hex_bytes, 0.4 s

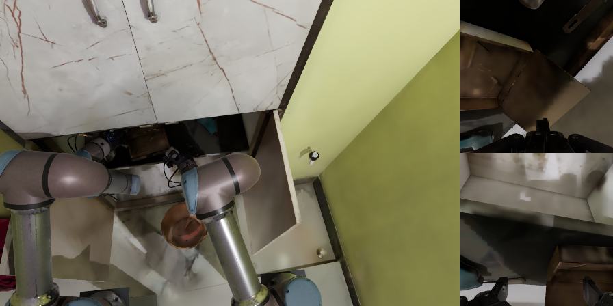R -141 1345 576, -33 60 73, -91 0 -41, 88. L -358 1259 629, 29 58 76, -73 -38 57, 0. Camera 2183, 6 92 39, 100 -7 0

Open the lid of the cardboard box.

80080080080080080000080C7FA8067F88077FAFEC
